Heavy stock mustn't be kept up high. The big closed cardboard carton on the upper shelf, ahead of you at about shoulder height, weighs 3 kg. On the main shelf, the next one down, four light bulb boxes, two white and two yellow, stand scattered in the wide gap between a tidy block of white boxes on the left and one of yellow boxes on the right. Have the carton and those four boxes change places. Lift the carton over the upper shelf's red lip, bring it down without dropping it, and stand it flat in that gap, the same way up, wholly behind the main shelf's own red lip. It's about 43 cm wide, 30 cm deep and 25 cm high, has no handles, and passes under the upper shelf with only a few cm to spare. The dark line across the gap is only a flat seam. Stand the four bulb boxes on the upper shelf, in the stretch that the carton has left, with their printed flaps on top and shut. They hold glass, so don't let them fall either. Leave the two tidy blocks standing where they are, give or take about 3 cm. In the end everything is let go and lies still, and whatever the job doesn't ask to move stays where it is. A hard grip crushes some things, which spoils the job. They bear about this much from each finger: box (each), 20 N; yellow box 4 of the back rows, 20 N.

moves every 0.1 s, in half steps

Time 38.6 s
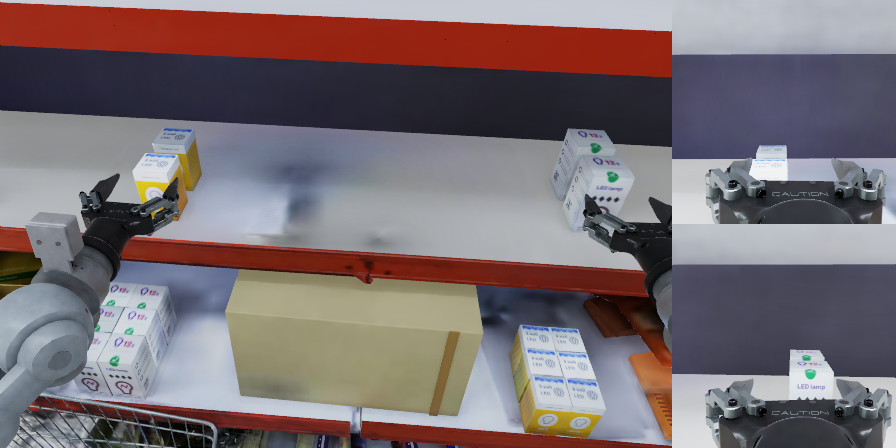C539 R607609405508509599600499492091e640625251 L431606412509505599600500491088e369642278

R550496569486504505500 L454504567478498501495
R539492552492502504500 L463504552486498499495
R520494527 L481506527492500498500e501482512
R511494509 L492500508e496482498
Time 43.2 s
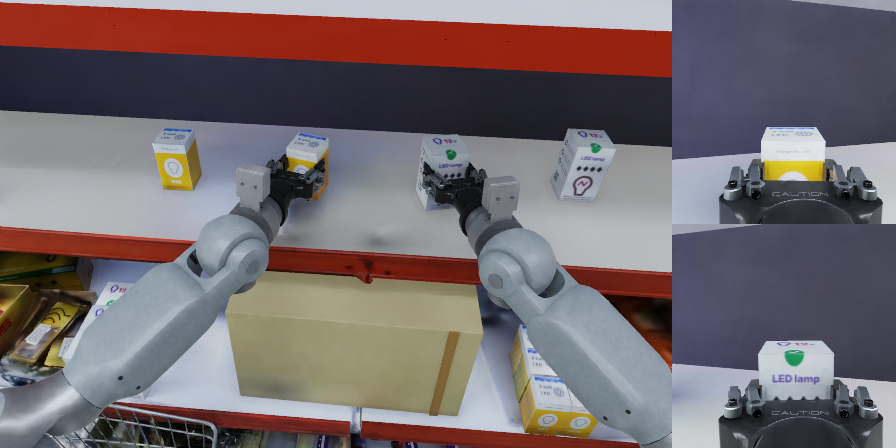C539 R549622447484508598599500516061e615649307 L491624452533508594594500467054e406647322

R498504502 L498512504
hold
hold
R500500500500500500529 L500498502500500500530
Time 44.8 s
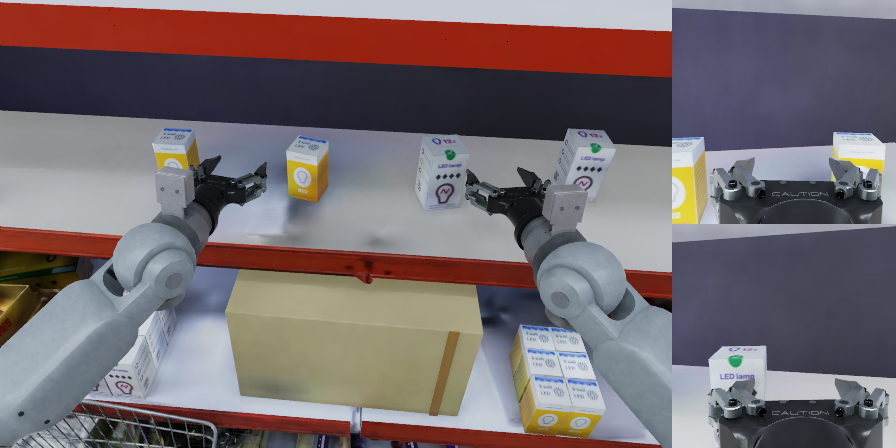C539 R571617434492511599600500508089e628643292 L460617439522511597597499478083e386643306

R635468512498514500500 L388468510496486500500
R643466512498516500500 L392468510498488500500e468466472
R641466510496516500500 L396472510498488500500e470464472
R629468509498516500500 L404480509496488502500
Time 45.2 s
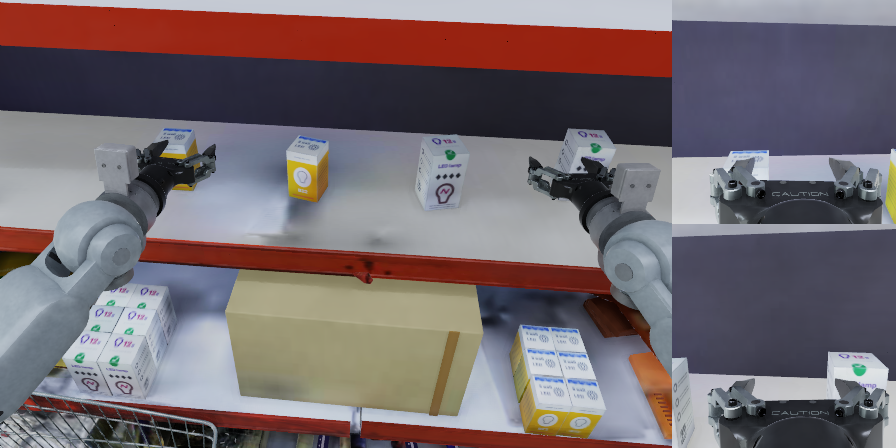C539 R599612436502515599600500498089e631638286 L439610441514513598599499486083e381638301

R617468509500514500500 L422484508496490502500
R589478507498510500500e509474487 L438486505498492500500
R572480504500508502500e507474490 L450488505498494500500
R536486502 L470494502e489478489
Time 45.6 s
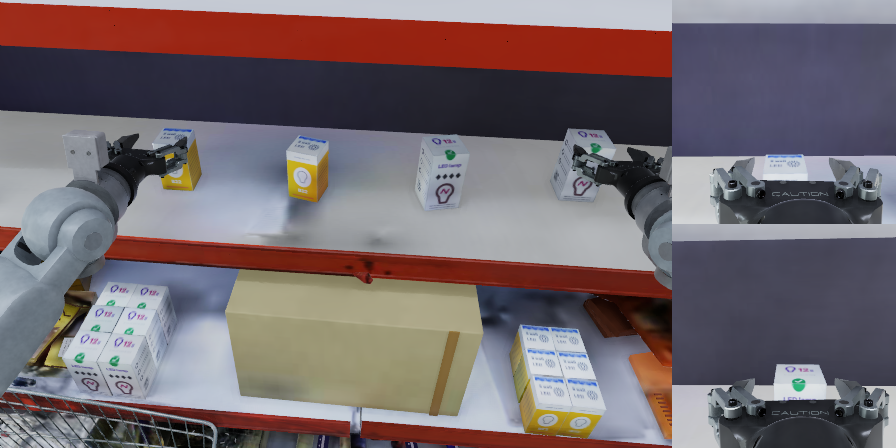C539 R615609437508516598600500492089e633635284 L429608442510515598600500490083e379635299

R514494499 L486496501e492482492
R500496498 L494504500
R500494498 L498504500
R500494498
R500496500
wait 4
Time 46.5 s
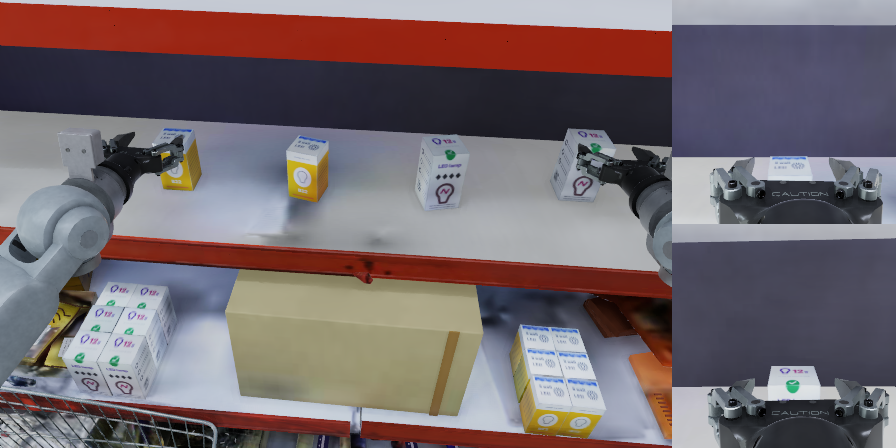C539 R616608437508515598600501491089e633635284 L428607442509515598600500491083e378634298

hold
R503522522502500500500 L501526522502498500500
R504544544504500500500 L502550544506500500500
R505570562504500500494 L511574559506502500494
R506572568506502500494 L506572566506500498494
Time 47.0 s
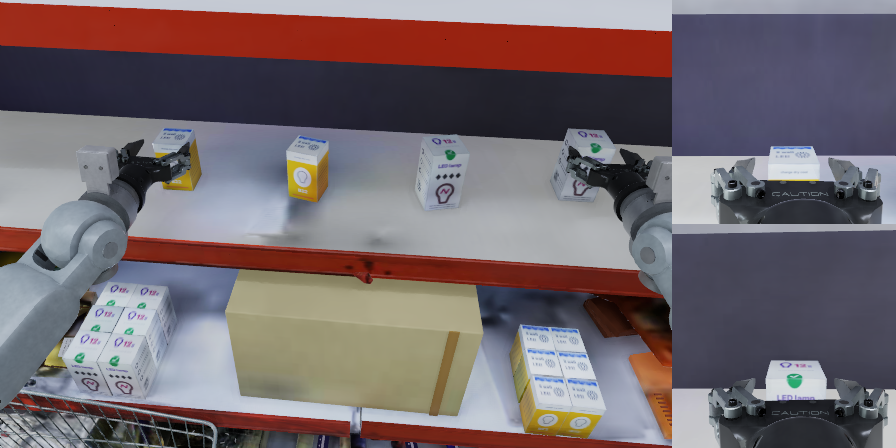C539 R616615447508510599600500492086e630637288 L428617451509510599600500491080e381637301

R509562560504502500487 L507558560504500498487
R507550552502500500487 L505546552504500500487
R510524528500502500487 L504522530502500500487
R506512508498502500487 L503514510498500500487
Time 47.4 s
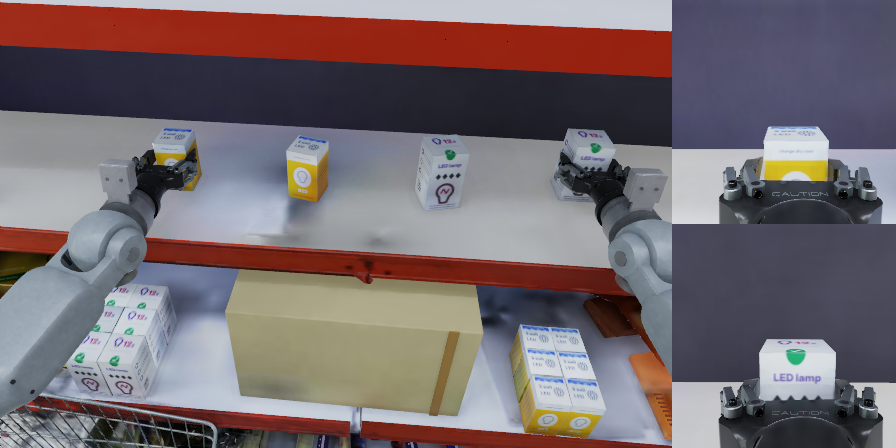C539 R617623455509508599600500491070e627640294 L429625460509508599600500491064e385640306

R502502500500500500487 L502498502500500500487
R502500502500500500487 L504496500502500500488
R502500500500500500491 L504496500502500500492
R502502500500500500494 L506498500500500500495
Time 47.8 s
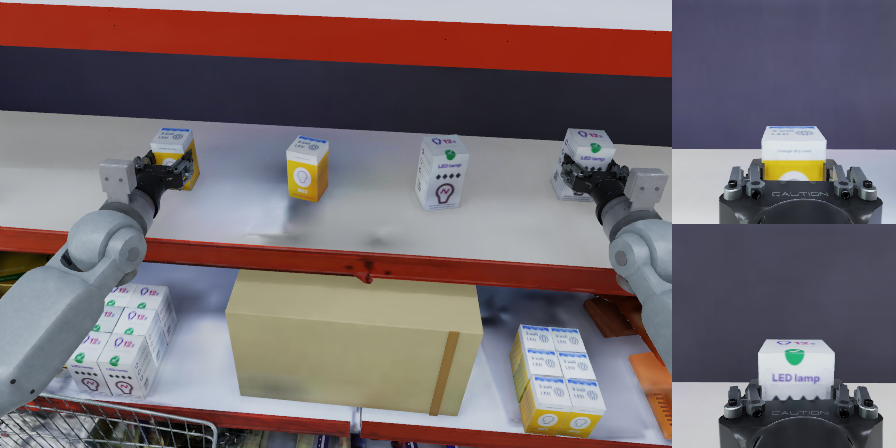C539 R617623455509508599600500491061e627640294 L428625460508508599600500492054e385640306

R500502500500500500494 L506498500
R500500500500500500494 L504498500
R500500500500500500504 L502498500500500500506
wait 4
R494486496 L504482498
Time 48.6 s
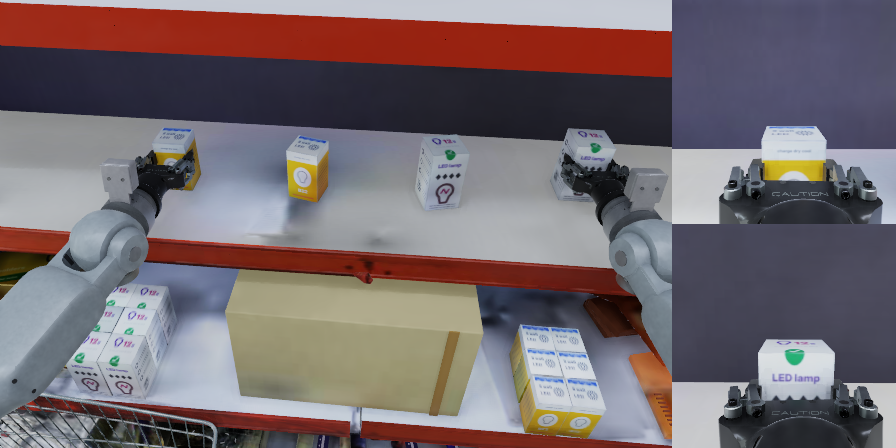C539 R617623455509508599600500491061e627640294 L429625460508508599600500492054e385640306

R490470493 L510468493
R465470476500496502500 L531470482502506500500
R446474461502492502500 L548488471502508500500
R419486446502488500500 L566498458500510500500
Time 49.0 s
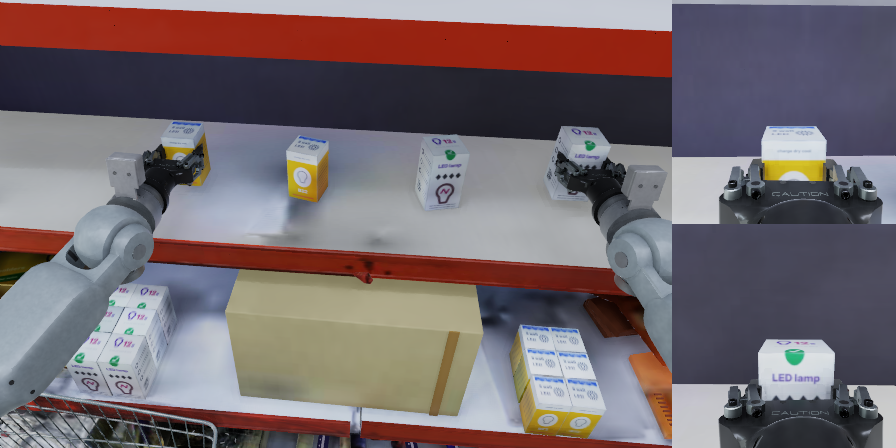C539 R610619449506509599600500494061e629639291 L437620456512508599599500488054e385639306

R402492435502488500500 L577498450500512500500
R388490430502486500500 L591494443500512500500
R380488431502486498500 L599498440500512500500
R376490439502486498500 L607498440500516500500e510522505
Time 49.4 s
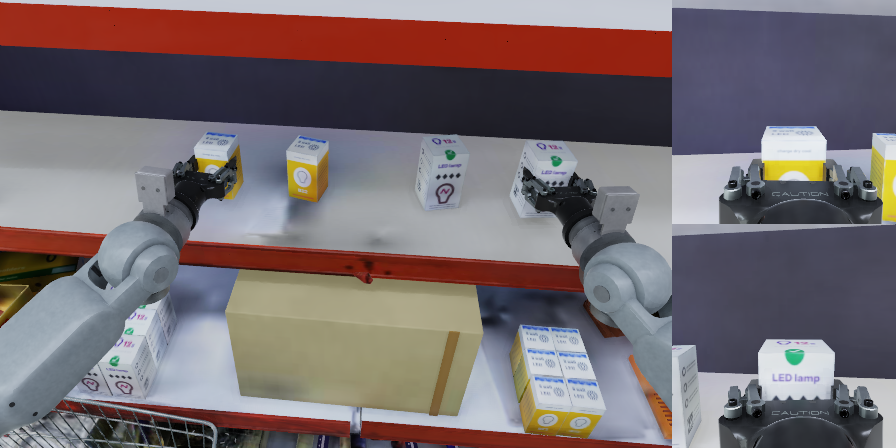C539 R588619436498509600600500502061e631640285 L455619444520508598598500480054e385641305

R371492445502484500500e494520504 L611502444500516500500e515524511
R373496455500484500500e487524519 L603500448502514500500
R374498463500486502500 L601502452500514500500
R392498470502488502500 L584510461500510500500
